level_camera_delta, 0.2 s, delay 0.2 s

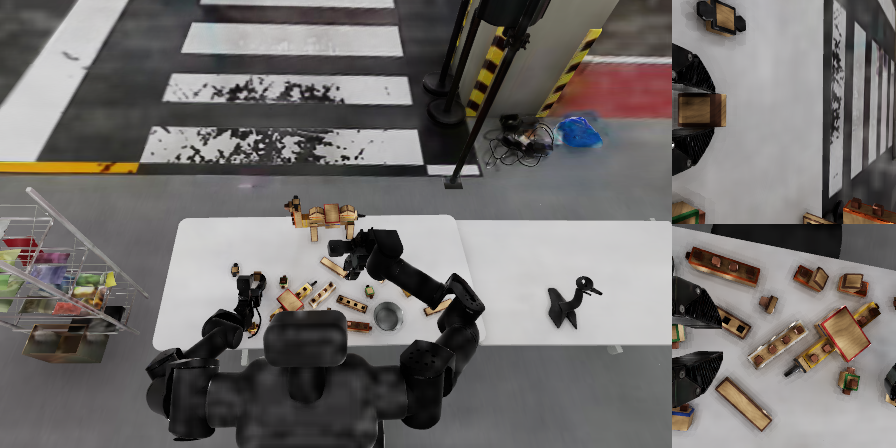R 66 1198 546, -27 96 -3, -16 -1 99, 21. L -305 1393 607, 3 53 85, 100 -2 -2, 31. Camera 1429, 1 85 53, 100 -2 0

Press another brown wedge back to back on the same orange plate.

R500500500500500500501 L524452461470471471486
